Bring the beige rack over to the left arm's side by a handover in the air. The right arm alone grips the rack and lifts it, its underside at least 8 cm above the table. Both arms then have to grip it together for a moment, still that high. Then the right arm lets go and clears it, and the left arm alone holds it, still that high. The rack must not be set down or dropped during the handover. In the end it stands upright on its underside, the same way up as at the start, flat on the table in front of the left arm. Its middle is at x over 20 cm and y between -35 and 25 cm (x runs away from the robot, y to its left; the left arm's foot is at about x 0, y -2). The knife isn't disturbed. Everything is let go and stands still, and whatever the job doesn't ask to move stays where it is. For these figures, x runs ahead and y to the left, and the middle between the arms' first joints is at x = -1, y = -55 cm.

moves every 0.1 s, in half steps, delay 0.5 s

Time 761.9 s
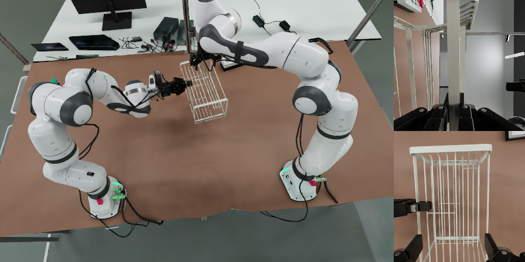C564 R508710439500600499596500528088e603654368 L491738440596499527499400500014e388651350

hold
hold
hold
hold
hold
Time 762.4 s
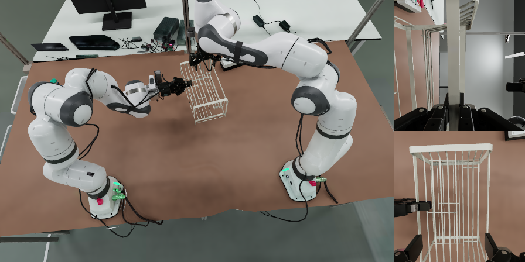C564 R508710439501600500596499528088e603654368 L491738440596499527499400500014e387651349

hold
L494500498
L491500496
L465500487
L443498480
L405496468
L388496460
L373498455
L373496455502500501490
L373496455
L373496455
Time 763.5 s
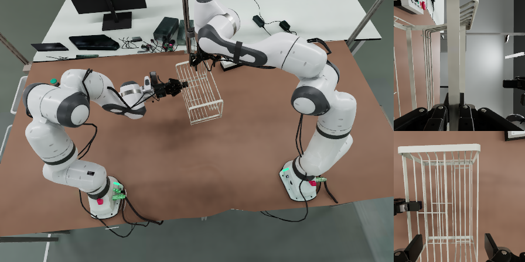C564 R508710439501600500596499528088e602654368 L480738437596499527499400500014e384648345

L373500455
L372504456
L376524457
L379542456502502501490
L396566463
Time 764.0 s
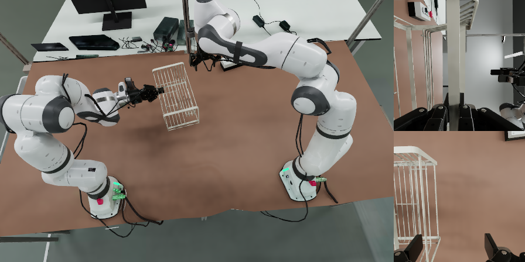C564 R508710439501600500596499528088e602654368 L447738426596500527500400499014e375643335

L410574471
L444574482
L465570487
L489556495
L498548496
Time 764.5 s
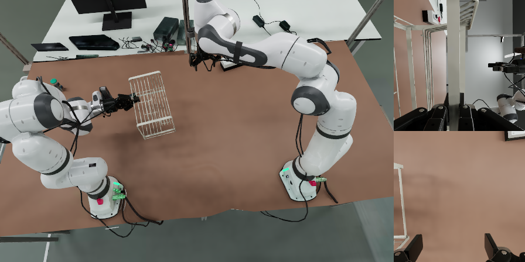C564 R508710439501600500596499528088e602654368 L415746416596501527501400499014e367644337

L500532497
L501524498
L500510500
L502506501
hold
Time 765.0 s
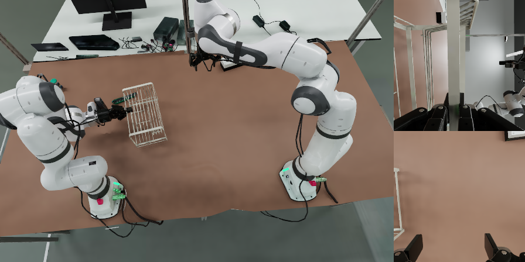C564 R508710439501600500596499528088e602654368 L406764413596501527501400499014e359652352

hold
hold
hold
hold
hold
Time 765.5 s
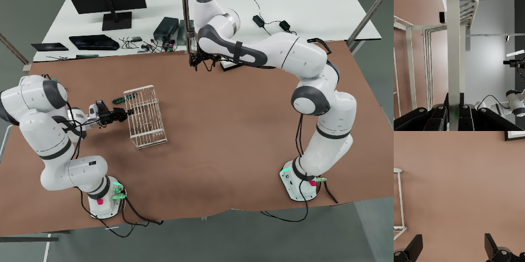C564 R508710439501600500596499528088e602654368 L406768413596501526501400499014e358655356

hold
L498498499500498500540
L498500499500498500540
L493500495500500500540
L486506495499502504540
L456506486499500504540
L426508477498500503540
L401508467499500502537
L394508467499502502528
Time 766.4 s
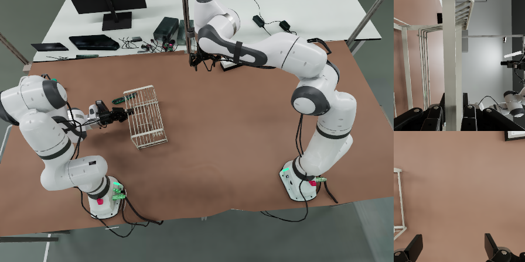C564 R508710439501600500596499528088e602654368 L406767413596499528499400498033e356655356

L428510477499502502520
L459510486499502502511
L492512494
L497512498
L498510496
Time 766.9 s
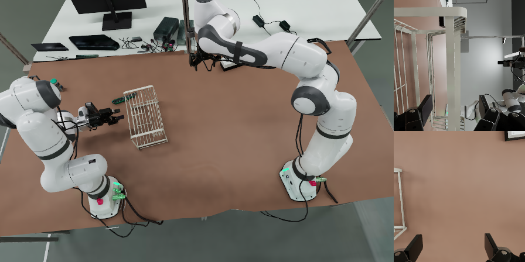C564 R508710439501600500596499528088e602654368 L387766408596499528500400498077e351656354

L500510497
L500510497
L500508497
L500506500
L498504499
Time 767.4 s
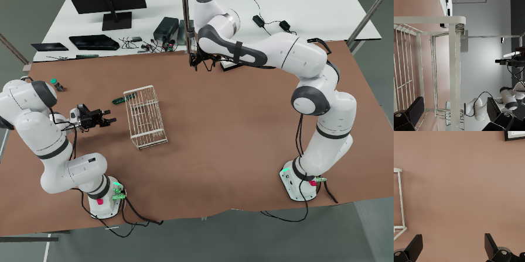C564 R508710439501600500596499528088e602654368 L382766406596499527500400498088e348657354

hold
hold
hold
hold
hold
hold
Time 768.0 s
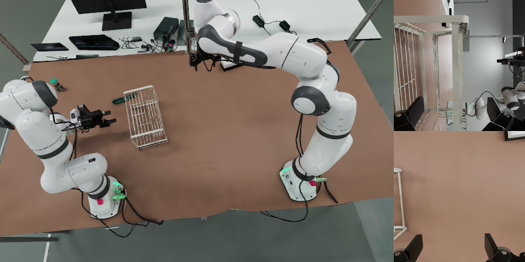C564 R508710439501600500596499528088e602654368 L382767406596500527501400498088e348657355

hold
hold
hold
hold
hold
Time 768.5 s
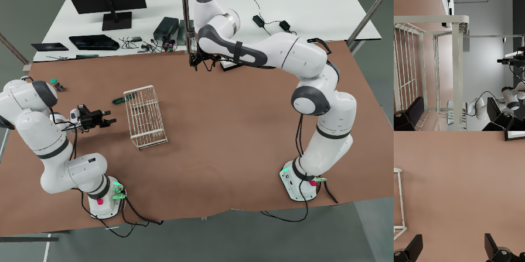C564 R508710439501600500596499528088e602654368 L382767406596500527501400498088e348657355

hold
hold
hold
hold
hold
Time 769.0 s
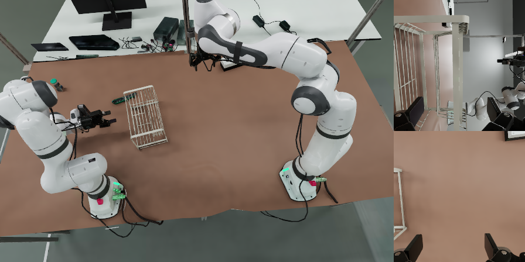C564 R508710439501600500596499528088e602654368 L382767406596500527501400498088e348657355

done
